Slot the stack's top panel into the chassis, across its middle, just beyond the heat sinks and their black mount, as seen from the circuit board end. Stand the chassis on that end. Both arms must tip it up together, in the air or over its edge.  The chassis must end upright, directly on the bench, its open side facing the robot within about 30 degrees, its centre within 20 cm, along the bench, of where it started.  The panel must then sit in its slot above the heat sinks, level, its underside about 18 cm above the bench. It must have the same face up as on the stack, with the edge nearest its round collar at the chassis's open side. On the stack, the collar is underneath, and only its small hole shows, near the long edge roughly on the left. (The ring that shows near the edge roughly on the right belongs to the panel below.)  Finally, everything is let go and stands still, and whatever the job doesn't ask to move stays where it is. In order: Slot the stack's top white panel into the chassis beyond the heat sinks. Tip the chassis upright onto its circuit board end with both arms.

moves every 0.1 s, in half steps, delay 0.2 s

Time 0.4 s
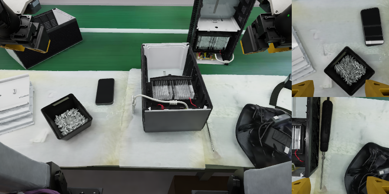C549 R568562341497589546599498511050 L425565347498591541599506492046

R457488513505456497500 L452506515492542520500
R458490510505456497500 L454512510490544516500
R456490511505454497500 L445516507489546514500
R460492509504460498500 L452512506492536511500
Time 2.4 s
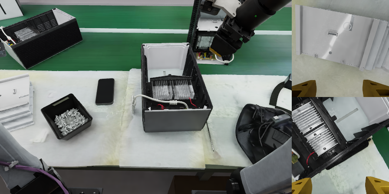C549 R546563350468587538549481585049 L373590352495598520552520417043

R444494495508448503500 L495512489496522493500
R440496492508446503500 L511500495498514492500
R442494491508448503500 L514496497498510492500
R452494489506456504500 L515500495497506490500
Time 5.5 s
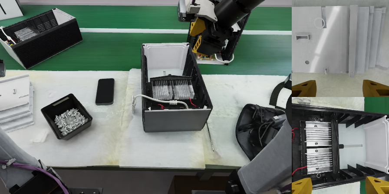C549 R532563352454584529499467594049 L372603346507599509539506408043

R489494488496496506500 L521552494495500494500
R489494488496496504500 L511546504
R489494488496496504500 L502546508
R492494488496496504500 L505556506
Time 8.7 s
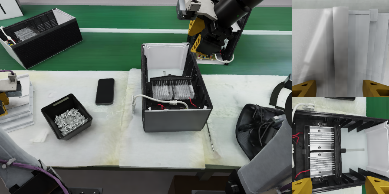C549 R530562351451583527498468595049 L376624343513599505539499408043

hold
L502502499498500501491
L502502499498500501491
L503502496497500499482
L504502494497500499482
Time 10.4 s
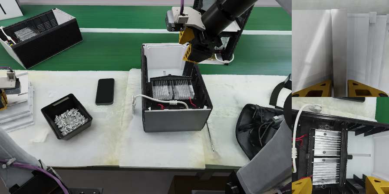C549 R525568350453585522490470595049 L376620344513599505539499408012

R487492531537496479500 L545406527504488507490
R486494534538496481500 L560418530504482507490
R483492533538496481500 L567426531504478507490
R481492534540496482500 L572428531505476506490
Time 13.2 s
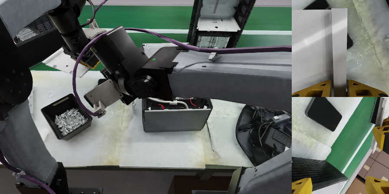C549 R479586339464562570445425537049 L457591362515598513588493453012

R484426477547516530500 L569436468512470485490
R489426474543516532500 L563438469512470485490
R494426470542518535500 L565436465512470483490
R499424467541518537500 L565436460511470481490
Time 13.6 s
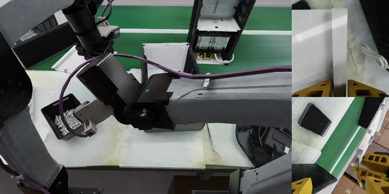C549 R472587329458549576446419523049 L472586357518597515593488464012

R505426466537520537500 L560438459511470481490
R512426487529520535500 L551440459509472482490
R516424510522522531500 L538444465509474482490
R521428523519522529500 L523452475509480487490
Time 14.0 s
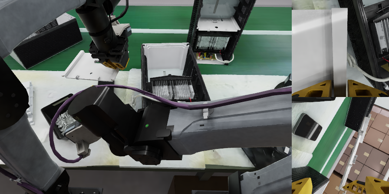C549 R469586321454539580450414513049 L482583351522596516595483474012

R522436521515520526500 L516454478509482487490
R520442517513518522500 L515454481510486488490
R520446517513516521500 L515454481512488489490
R519448515513516521500 L513454482512490489490
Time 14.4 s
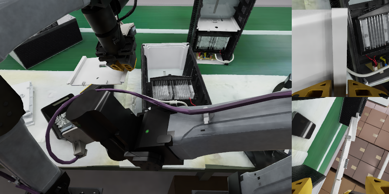C549 R469584321455534582454412511049 L487581347524596516596479483012

R519448515513516521500 L511454486512490489490
R519448515511516521500 L504456494513492491490
R514452515509514518500 L499464498513494494490
R508456516508512516500 L497470504513498495490
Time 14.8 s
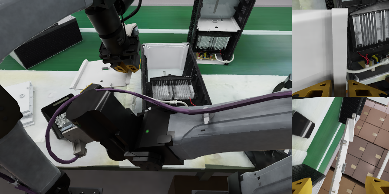C549 R469583321455534583454412511049 L490580344526595516596476487012

R504458516506512517500 L496476506512498496490
R504458516506512517500 L496474506512500496490
R504458516506512517500 L496474506512500496490
R505458515506512517500 L496474506512500496490
R505458515506512517500 L496474506512500496490
R505460515505510515500 L496474506512498496490
R505460515507510514500 L496474506512498496490
R505460515507510514500 L496474506512498496490
R505460513505510515500 L496474506512500496490
R505460515507510514500 L496474506512500496490
R505460515507510514500 L496476506512500496490
R505460515507510514500 L496480506510500497490
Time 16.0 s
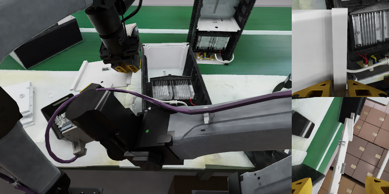C549 R469583321455533583455412511049 L490580344526595516596476488012

R505460513505510515500 L497482508510500497490
R505460513507510514500 L499482507510500497490
R504464512507510514500 L499482507510500497490
R506468513506510513500 L497482508510500497490
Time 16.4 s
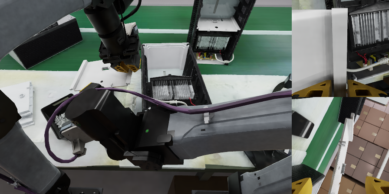C549 R469582321455533583455411511049 L490579344526595517596476488012

R506468513506510513500 L497482508510498497490
R506468513506510513500 L497482508510500497490
R505468511506508513500 L499482507510500497490
R505468511505508513500 L499482507510500497490
R505470511505508513500 L497482508510500497490
R505470511505508513500 L497482508510498497490
R505470511505508513500 L497482508510500497490
R505470511505508513500 L499482507510500497490
R505470511505508513500 L497482508510500497490
R504472509505508511500 L499482507510500497490
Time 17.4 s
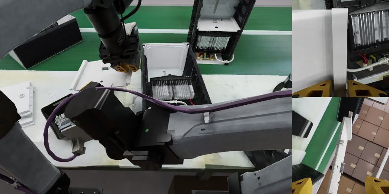C549 R469582321455532583456411511049 L490579344526595517596476488012

R504474509504506509500 L497484508508500498490
R504480507504504507500 L497482508508500498490
R504486504501504506500 L497482508510498497490
R504488504 L499482507510500497490
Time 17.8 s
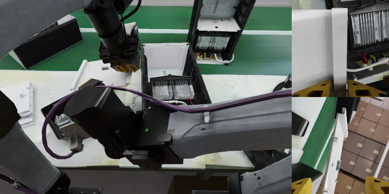C549 R469580322456530585459409510049 L490579343526595517596476488012

R504488504 L499482507510500497490
R504490504 L497482508508500498490
R504490503 L497482508508498498490
R504492503 L497482508510498497490
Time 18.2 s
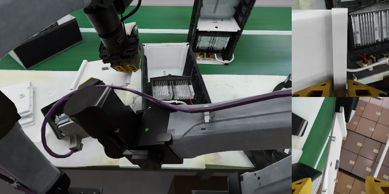C549 R469579322456529585460409510049 L490579343526595517596476488012

R504492503 L497482508508500498490
R504492503 L499482507508500498490
R504492503 L499482507510500497490
R504492503 L499482507510500497490
R504494503 L497484508508500498490
R504494503 L497484508508498498490
R504496503 L497482508508500498490
R504496503 L499482507508500498490
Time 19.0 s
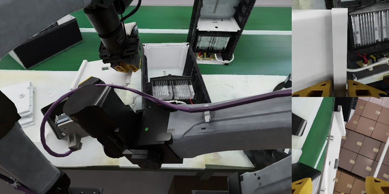C549 R469579322456528585461409510049 L490579343526595517596476488012

R497520517507496505500 L499482507510500497490
R489544532512492510500 L499482507508500498490
R488554530511490508500 L497484508508500498490
R480570530513486507500 L497482508510500497490
R472564530518482513500 L497482508510500497490
R461542542516482514500 L499484507508500498490
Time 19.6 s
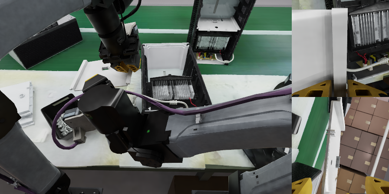C549 R470582328457521588467406507049 L490579343526595517596476488012

R449516550513484512500 L499482507508500498490
R449494541510484511500 L497482508508500498490
R449488532506484508500 L497482508510498497490
R462502514504484503500 L497484508508498498490
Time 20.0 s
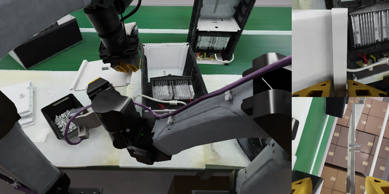C549 R467588336455514588472404501049 L490579343526595517596476488012

R472518503502486495500 L499482507508500498490
R479526495500488491460 L497482508508500498490
R481526494500488491460 L497482508508500498490
R481526494500488491472 L497482508510500497490
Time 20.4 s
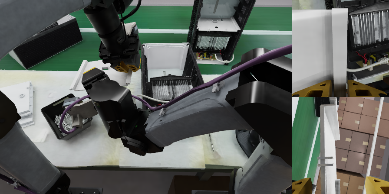C549 R464584340453509588478403498039 L490579343526595517596476488012

R481514494501488497492 L502484508507500496490
R481510494501488497500 L502486508507500496490
R481510494501488497500 L502486508507500496490
R481510494501488497500 L502486508507500496490
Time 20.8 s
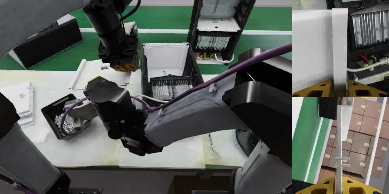C549 R464587340453511588475403499004 L490579344525595518596476488012

R481512494501488497498 L502486508507500496519
R481510494502488499498 L502484508507500496519
R483510493502490499498 L504486507507500496515
R487510496501492497498 L504488507507500496500
R487510497501492497498 L504488507507500496500
R487512497501492497498 L502488508505500497500
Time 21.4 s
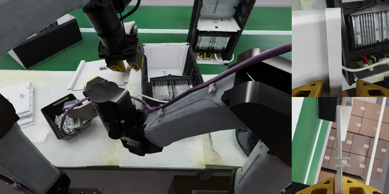C549 R463586340452511587475403499003 L490578344526595518596476488030

R489512496501494497498 L496460506
R490512498501494497498 L490430507502500499500
R490512498501494497498 L491430504
R513514494497494495498 L483440502504502498500
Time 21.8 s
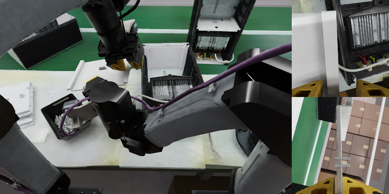C549 R463586339451511586476403499003 L490575344527594520596475488030

R533516490494496492498 L472456498504502500500
R538516490493496490498 L476466501506502499500
R547512487491496491498 L477482530507498492540
R550508488489494492498 L473506554504494487540
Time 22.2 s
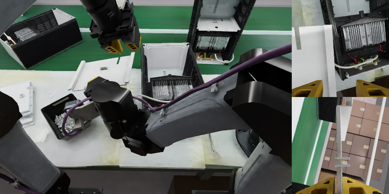C549 R465586339451512586475403499003 L488563345530591527595473486030

R569512485484494490498 L469510567508490480530
R582512485481496489498 L474512573511490477511
R571516485483494488498 L488510560510494479506
R572524482480494488498 L488504555515494477500
